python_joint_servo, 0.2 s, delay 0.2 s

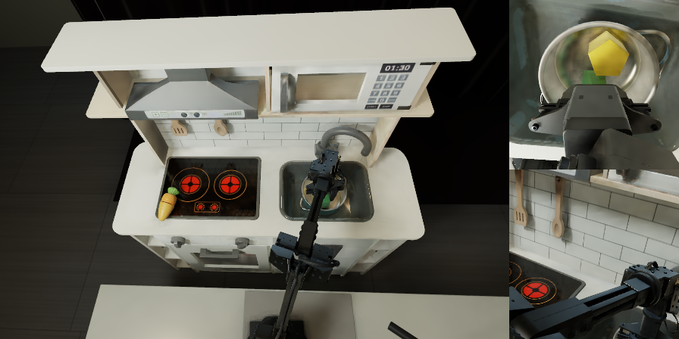R joints -21 26 -12 -5 85 -25, 343 -143 48, -16 -2 -99, 8 -100 1, 26. Camera 0 -1 797, 50 5 -86, -1 -100 -7
arm.servo_j([-0.362, 0.456, -0.213, -0.080, 1.476, -0.434])
arm.gripper.move(0.026)

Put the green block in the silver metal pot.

arm.servo_j([-0.362, 0.481, -0.225, -0.079, 1.489, -0.419])
arm.gripper.move(0.000)
